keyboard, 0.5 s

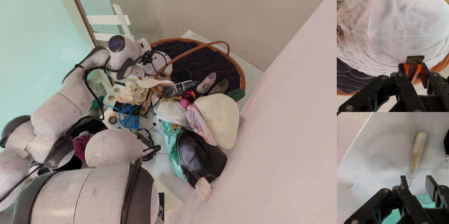R -88 933 198, 38 92 -2, 4 1 100, 32. L -136 697 684, 19 82 54, -94 0 33, 26. Camera 975, 0 90 44, 100 0 0

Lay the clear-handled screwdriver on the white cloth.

R> a1 f10 s2 e2 x1 L> d1 r11 w1 i1 x25
